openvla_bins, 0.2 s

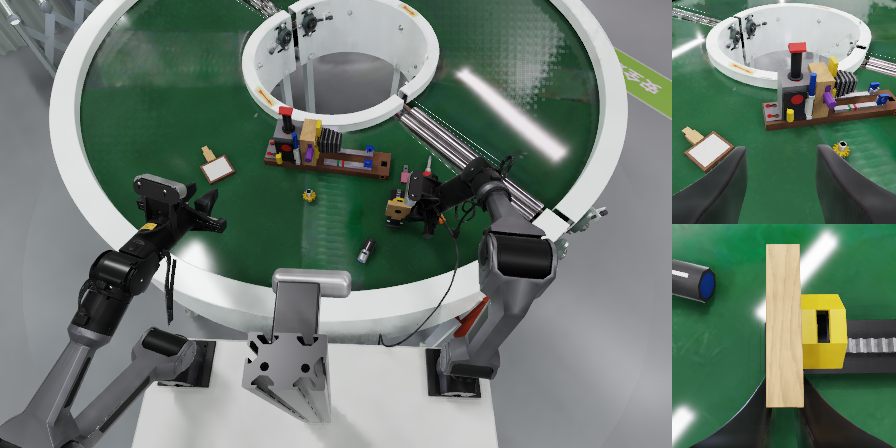R 182 -22 980, -50 33 80, 18 -86 47, 12. L -251 -59 755, 29 -60 75, 95 27 -15, 40. Camera 921, 1 -47 -88

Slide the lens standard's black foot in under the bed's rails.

128 128 128 128 128 128 0 128 128 128 128 128 128 106
